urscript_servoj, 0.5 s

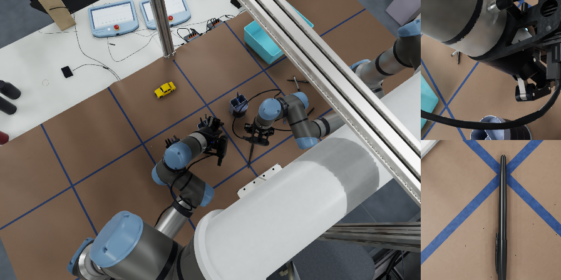R joints 19 -57 114 -103 102 -57, 285 -91 122, 0 0 -100, 73 68 0, 32. L joints -32 -107 -127 -128 -109 54, 350 86 344, 20 -69 -69, -55 50 -67, 32. Camera 61 329 1361, 25 -17 -95, -56 -83 0
servoj([0.3289, -0.9986, 1.9857, -1.7958, 1.7836, -0.9952]) # right
rq_move(162) # right
servoj([-0.5645, -1.8697, -2.2214, -2.2331, -1.9083, 0.9388]) # left
rq_move(161) # left

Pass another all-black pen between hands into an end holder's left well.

rq_move(161) # right
servoj([-0.4247, -1.9560, -2.2808, -2.0833, -1.6635, 1.4874]) # left
rq_move(162) # left
